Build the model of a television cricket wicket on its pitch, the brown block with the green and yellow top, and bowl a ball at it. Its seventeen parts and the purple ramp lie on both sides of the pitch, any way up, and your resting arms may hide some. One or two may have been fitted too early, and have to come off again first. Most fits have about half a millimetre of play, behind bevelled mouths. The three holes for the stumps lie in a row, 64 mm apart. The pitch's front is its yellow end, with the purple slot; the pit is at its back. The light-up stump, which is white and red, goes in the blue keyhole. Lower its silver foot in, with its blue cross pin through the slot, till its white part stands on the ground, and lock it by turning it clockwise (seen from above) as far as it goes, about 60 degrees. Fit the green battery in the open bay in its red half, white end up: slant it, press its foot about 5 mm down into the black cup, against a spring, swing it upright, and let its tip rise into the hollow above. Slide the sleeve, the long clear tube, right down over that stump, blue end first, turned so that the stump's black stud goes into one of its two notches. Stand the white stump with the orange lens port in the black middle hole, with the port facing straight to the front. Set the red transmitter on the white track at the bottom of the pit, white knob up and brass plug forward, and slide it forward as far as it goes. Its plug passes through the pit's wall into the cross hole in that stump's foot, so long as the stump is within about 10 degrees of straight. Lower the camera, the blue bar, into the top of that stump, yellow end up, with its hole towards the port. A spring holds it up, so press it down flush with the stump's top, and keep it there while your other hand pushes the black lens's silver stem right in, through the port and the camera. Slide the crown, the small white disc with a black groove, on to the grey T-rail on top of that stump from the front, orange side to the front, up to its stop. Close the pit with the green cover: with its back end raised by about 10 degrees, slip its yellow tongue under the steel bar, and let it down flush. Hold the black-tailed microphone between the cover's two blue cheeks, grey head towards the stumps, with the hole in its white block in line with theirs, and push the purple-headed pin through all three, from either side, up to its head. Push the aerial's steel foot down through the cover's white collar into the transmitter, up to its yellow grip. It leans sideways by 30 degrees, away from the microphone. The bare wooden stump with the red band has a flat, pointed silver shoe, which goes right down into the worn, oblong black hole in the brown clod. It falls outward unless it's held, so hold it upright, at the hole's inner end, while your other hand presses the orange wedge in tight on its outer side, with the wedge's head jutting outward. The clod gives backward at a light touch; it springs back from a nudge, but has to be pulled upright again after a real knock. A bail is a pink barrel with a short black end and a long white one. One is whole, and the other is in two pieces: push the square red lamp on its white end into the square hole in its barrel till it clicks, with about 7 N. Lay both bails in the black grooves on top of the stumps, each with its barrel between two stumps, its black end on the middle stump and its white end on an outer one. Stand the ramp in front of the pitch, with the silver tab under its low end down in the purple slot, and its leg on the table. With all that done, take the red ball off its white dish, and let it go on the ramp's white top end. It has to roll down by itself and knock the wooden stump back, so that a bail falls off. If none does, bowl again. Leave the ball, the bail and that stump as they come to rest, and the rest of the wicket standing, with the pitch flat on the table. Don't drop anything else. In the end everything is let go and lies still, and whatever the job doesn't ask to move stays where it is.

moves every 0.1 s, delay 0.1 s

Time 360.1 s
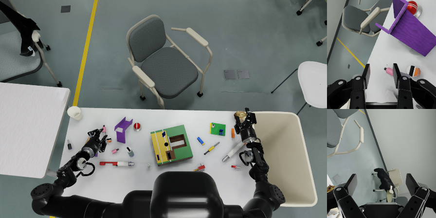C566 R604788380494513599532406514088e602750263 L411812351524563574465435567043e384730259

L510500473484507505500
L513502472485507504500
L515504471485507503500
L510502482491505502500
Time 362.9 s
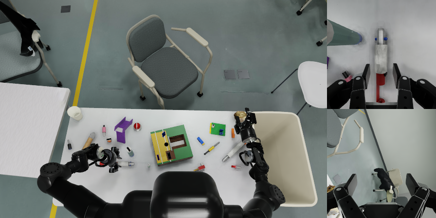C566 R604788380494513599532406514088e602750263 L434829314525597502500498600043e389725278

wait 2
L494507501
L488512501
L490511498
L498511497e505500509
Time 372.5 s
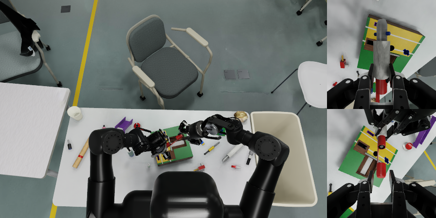C566 R518774337456589509436461566032e585682297 L497792327518597515553503415028e446684305

R496510501499501499500e482495503
R497506502
R497505501
R497506501
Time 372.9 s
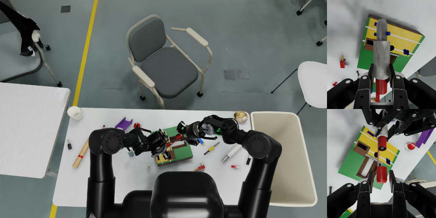C566 R516777337457590508436463567032e579682299 L497792327518597515553503415028e446684305

R498508501
R498508502e489499502
R499505501500501500469e490497501
R499500501500500500469
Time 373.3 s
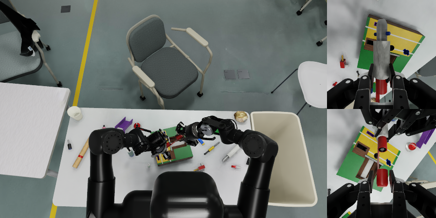C566 R515780337456590508437463568027e577683300 L497792327518597515553504415028e446684305

R500500500500500500480
R500500500500500500480
R500500500500500500480
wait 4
L499500500500500500514
L499500500500500500509
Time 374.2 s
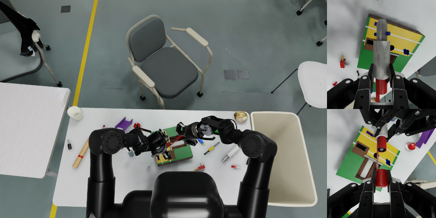C566 R515780337456590508437463568022e576682300 L497792327518597515553504415028e446684305

L500500500500500500506
hold
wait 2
L497488498
L495476496
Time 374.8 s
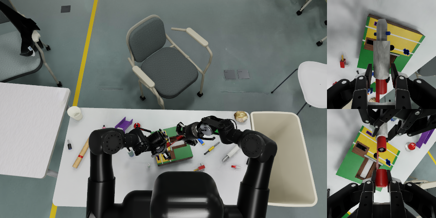C566 R515780337456590508437463568022e576682300 L496791326518597515553504415036e445683305

L492469497
L489469497
R499500502502495500490e492496500 L479478498e471488491
R497500503504489501490e491497501 L470487500e464494492
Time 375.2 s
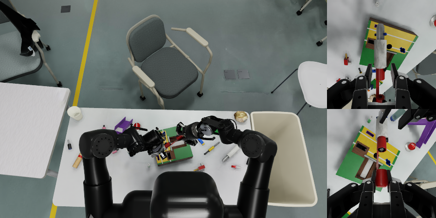C566 R515780337456589508435462566022e575682300 L491780324518597515552504415036e438676300

R496499505505488501490 L465492500
R496499504505489501490 L465496500
R497500504505489501490 L465499501
R496501504505489501490 L463501501
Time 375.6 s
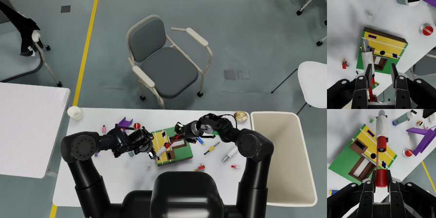C566 R513780339454588507426457552022e573682300 L479778325518597516552504415036e427675297

R498501503503494501490 L477501500
R498500502503493501490 L477501500
R497499504505490501490 L470502500
R496499505506489502490 L463502500
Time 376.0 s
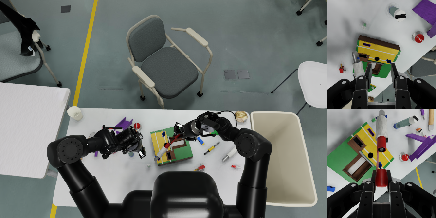C566 R512779340452587506420454539022e573683301 L467778326518597516552504415036e417675293

R495499505507487502490 L464500500
R494499507508485502490 L465499500
R493498507509484503490 L480499500
R492497507509484503490 L494499500
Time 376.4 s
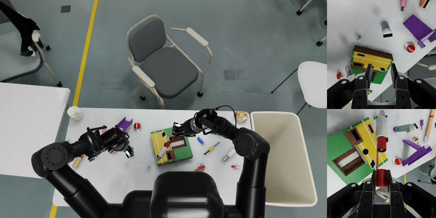C566 R510779342448586505416448516022e572685301 L454779326518597515553504415036e407677288

R492496507509484503490
R491495508509484504490
R492495507510484504490
R493496507511485503490
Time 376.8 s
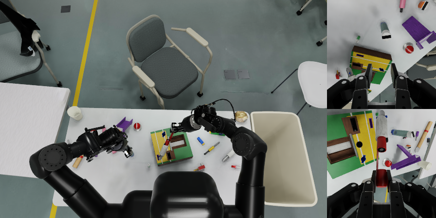C566 R507777346444582504418444488022e571688302 L453778326518597516553504415036e406677287

R493495506510485503490
R492494507511485504490
R492495507512486504490
R492496507512487503490
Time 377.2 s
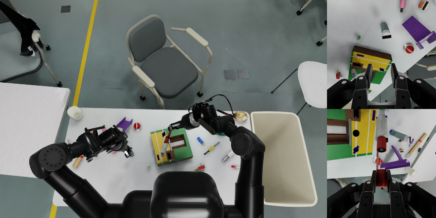C566 R504775348439579504426445460022e571691303 L453778326518597516553504415036e406677287

R492496507512487503490
R492497508513486503490e503511502
R493499507513487502490e504513502
R492499508513488503490 Le504496501
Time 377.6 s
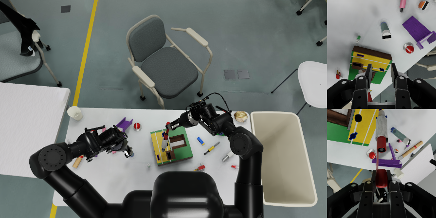C566 R501774351436576506439453436022e570693303 L453778326518597516553504415036e406677287

R492501507514488502490 Le504496501
R492503506515488501490
R493506505515488501490
R493507505515488500490e502512501
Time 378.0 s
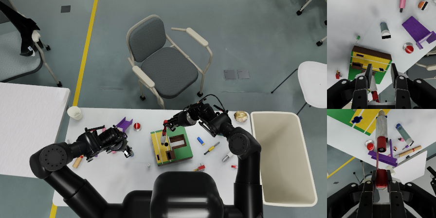C566 R498774354432573510453468418022e570696304 L453778326518597516553504415036e406676287

R495508504513490499490e503511501
R495505504511494501490
R497505504510494500490
R499504500505496499490
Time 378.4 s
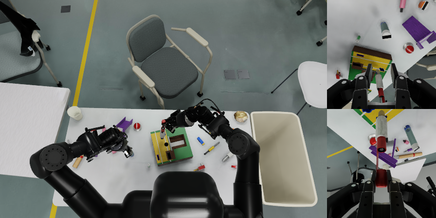C566 R496777356431571515466487407022e570699304 L453778326518597516553504415036e407676287

R500504501506497499490
R499505502509495498490
R499506501510494498490
R499504501507496499490e505505500
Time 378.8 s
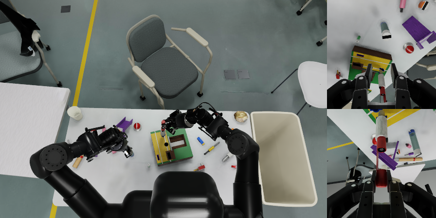C566 R496779357432571518471496404022e570699304 L453778326518597516553504415036e407676287

R500502499503498499490e505505500
hold
hold
hold
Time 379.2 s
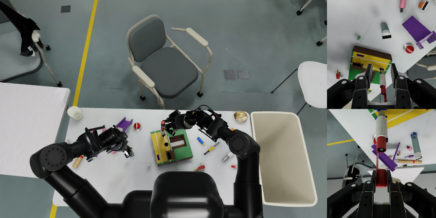C566 R495780356432571519474501403022e571700304 L453778326518597516553504415036e407676287

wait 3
R501501500500504500490
R501502500500508500490
R501502499500508500490
R502501499500508500490
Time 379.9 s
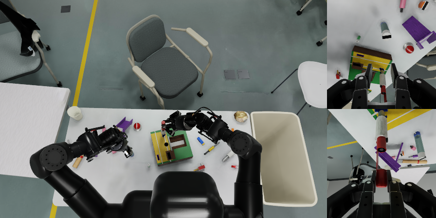C566 R496781357434571525465501406022e572700304 L453778326518597516553504415036e407676287

R501503499500505500490
R500504499
R500506500
R499507500
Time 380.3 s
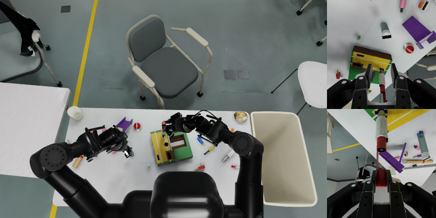C566 R496782356436571528461501408022e573700304 L453778326518597516553504415036e407676287

R500507500
R500507500
R500505500
R499502499
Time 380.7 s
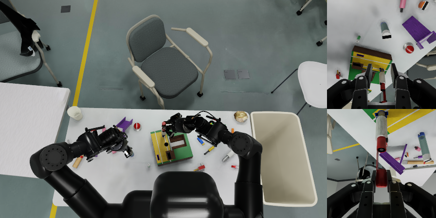C566 R496784357436571529461501408022e573701304 L453778326518597516553504415036e407676287

hold
hold
R500506500
R500509500
R500508500
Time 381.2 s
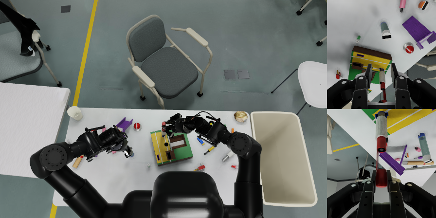C566 R496786357436571528461501408022e572702304 L453778326518597516553504415036e407676287

R500507500
R500507500
R500507500
R500507500
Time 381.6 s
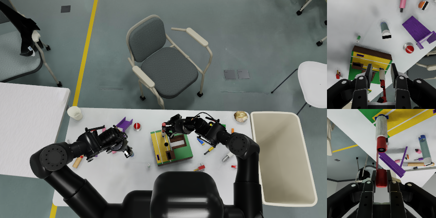C566 R496789357436571528461501408022e572705304 L453778326518597516553504415036e407676287

R500507499
R500505499
R500502500
hold
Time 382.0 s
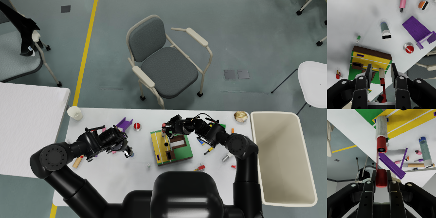C566 R496791357436571528461501408022e571706304 L453778326518597516553504415036e407676287

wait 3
R500500500500506500490
R499500500500513500490
R499499499499516500490
R500499499499516500490
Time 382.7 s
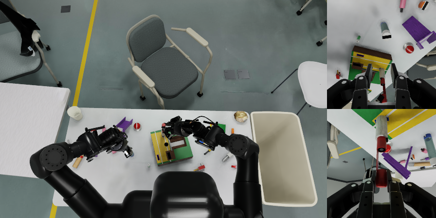C566 R496791357440571536450501414022e572706304 L453778326518597516553504415036e407676287

R500499498500516500490
R500500498500516500490
R499500498500515500490
R499500499500515500490
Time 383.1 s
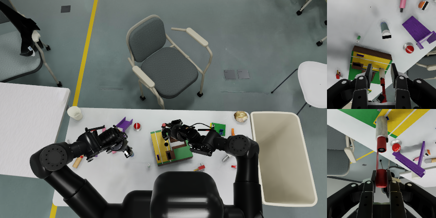C566 R497791357450571550430501428022e571706304 L453778326518597516553504415036e407676287

R499500499500513500490e496510500
R498500499500511500490e496510500
R499500499499510500490
R499500499500510500490
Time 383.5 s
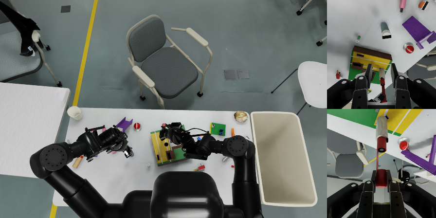C566 R496791357462571558417501444022e569709304 L453778326518597516553504415036e407676287

R499500499500506500490
hold
hold
hold
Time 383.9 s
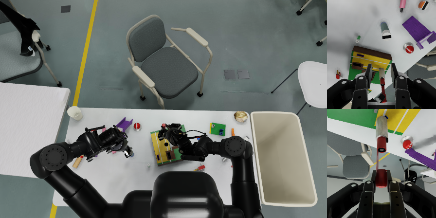C566 R496791357465571560414501448022e568710304 L453778326518597516553504415036e406676287

L505513496503500496492
R501500501 L509526491507501491492
R501500501500500500514 L508533480507501489495
R500500500500500500510 L507531477507500488500
R500500500500500500508 L505523481504500491500
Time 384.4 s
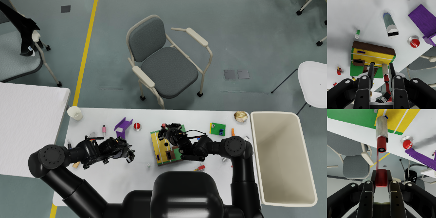C566 R496791357465571560414501448027e568710304 L457787323531591526551507414029e402682287

R504493495e500486501 L503523479503500492500
R507487489e504479501 L505525479505501490500
R507484491 L504526475503500491500
R509485491 L504527478503500490500
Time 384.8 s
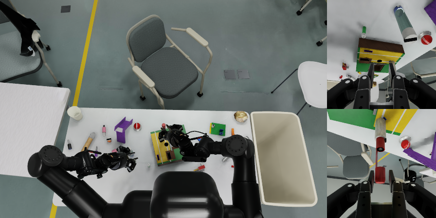C566 R498787353464572560414501448031e569704304 L460797315545583533551507414029e396694287

R511484489 L505530477504501489500
R509486491e503477499 L501529479502500492500
R518487491e507473497 L504531482502500491500
R528485491 L506534488504501489500
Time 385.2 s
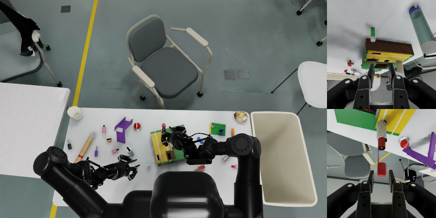C566 R502783349465572560414501449031e572698304 L462805309556573538550506414029e395705288

R528488493 L505533486502502491500
R530492496 L506530492501502492500e499539493
R534495496e517478491 L509528500502501491500e500540490
R539496497e517477490 L506532499501500491500
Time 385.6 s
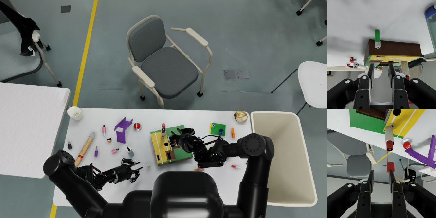C566 R513779345464572560415501448031e580691301 L466816309567562541549504413029e396720289

R523495500 L505521496500501494500
R524498500 L507515498500501495500
R530499498 L509514504501501494500e501524487
R539500499e522489487 L511517504502501493500e501529483
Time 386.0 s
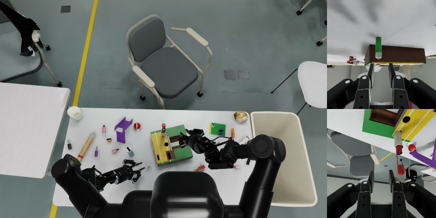C566 R524778344464572560415501448031e586686298 L469823310574553541548501412029e398731287

R524499500e510490492 L502515497500500497500
R524498501 L501508494
R530499499
R539501499 Le492503487
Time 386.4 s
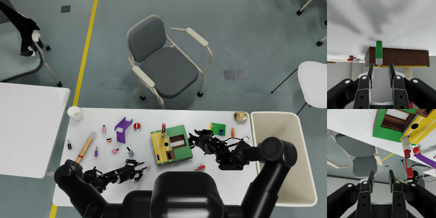C566 R535778343464572560415501448031e592683294 L470827311576550541548500412029e398738283

R524500500 Le491504484
R524499500 L494504495
R531499499 L496503496
R540501499 L498501500
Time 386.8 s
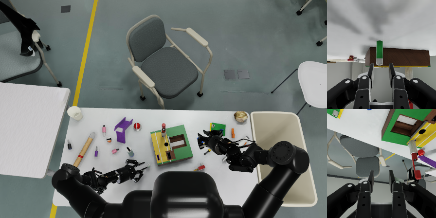C566 R546778343464571560415501448031e600682289 L471827311576550541548500412029e396739280

R525500500 L498500500
R523499500 Le495502489
R525499498 Le494503488
R529500499 L496503495
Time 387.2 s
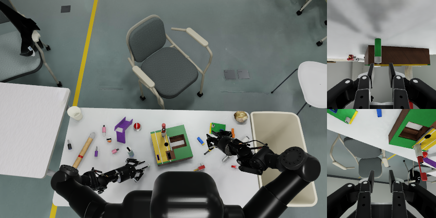C566 R557779342464571560415501448031e606681283 L471826312577549541548500412029e395739278

R522499499 L497503496
R515500500
R513500500e509502490
R512500499e509502490
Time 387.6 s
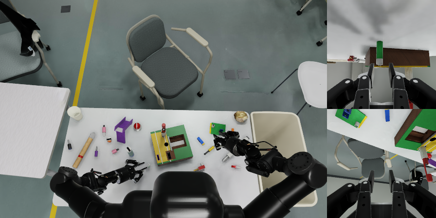C566 R565778342464571560415501448031e610680279 L470827310576550541548499412029e395739277

R512499499 Le497502491
R509500499 Le496503491
R508500499 L497503497
R508500499 L498502498
